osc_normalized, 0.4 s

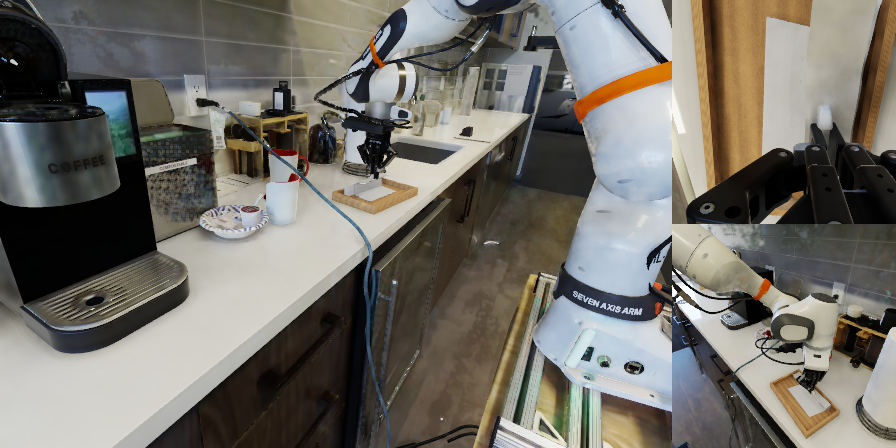R 570 -337 62, -1 0 -100, 100 -10 -1, 9. Camera 86 638 375, 48 -77 -41, -83 -55 6

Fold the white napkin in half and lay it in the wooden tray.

[-0.105, 0.012, -0.146, 0.000, 0.000, 0.000, 0.99]
